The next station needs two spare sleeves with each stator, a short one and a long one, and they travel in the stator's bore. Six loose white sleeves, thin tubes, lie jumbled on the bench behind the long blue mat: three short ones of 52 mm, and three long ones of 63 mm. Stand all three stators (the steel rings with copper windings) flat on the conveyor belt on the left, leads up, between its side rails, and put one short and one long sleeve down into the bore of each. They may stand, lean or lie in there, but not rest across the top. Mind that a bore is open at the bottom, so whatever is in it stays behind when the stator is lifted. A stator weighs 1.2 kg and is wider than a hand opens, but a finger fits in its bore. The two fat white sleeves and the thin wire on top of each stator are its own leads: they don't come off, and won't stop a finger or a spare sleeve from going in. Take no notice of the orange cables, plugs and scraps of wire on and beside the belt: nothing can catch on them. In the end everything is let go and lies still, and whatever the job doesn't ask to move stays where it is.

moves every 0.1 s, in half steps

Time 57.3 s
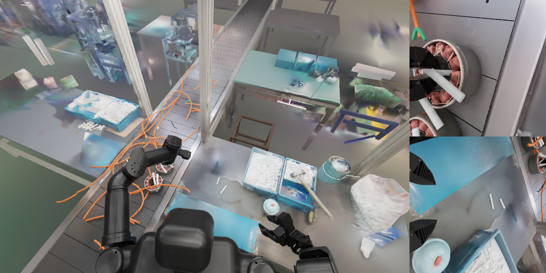C551 R571752319458571557581500559051e583698201 L432777414463593504489500401007e420681345

L499510497499500497508
L497502501500500500506
hold
hold
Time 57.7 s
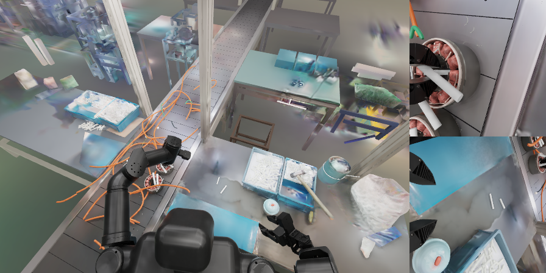C551 R571752319458571557581500559051e583698201 L432777414464593504489500401014e420681345

hold
hold
L501478498499498497500
L504452498
L548446479501486484500
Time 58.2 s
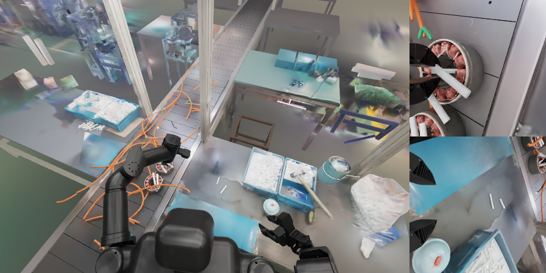C551 R571752319458571557581500559051e583698201 L433772413466594503493500400014e418679345

L591458455500472471500
L618480442501468462500
L627494441505466460500e480526501
L630504433505464460500e477550502
